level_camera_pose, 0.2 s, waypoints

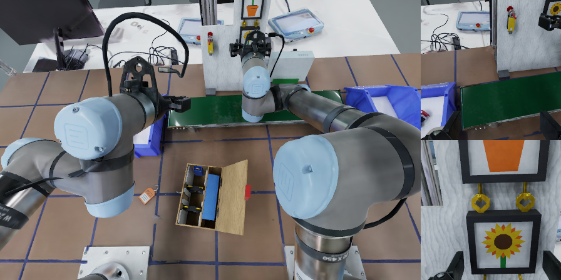R 118 540 667, 3 31 95, 100 1 -4, 87. L -142 436 332, 11 71 70, 99 0 -16, 88. Camera 814, -5 91 41, 100 6 0
R529635417503531595600501496087 L465609333511571570599500484088

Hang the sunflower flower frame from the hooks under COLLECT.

R530635418503531595600501496060
